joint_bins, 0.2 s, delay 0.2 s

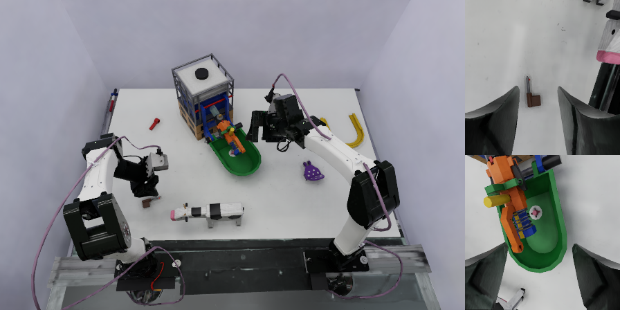R joints 27 101 81 -26 -10 24, 394 -63 173, 55 45 -70, 25 -89 -38, 80. L joints 14 84 62 -75 40 92, 230 285 126, 9 -65 -75, -97 -24 10, 46. Camera -169 60 981, 52 -3 -86, -3 -100 2

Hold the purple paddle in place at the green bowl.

121 129 129 112 132 112 219 140 128 117 142 116 135 137
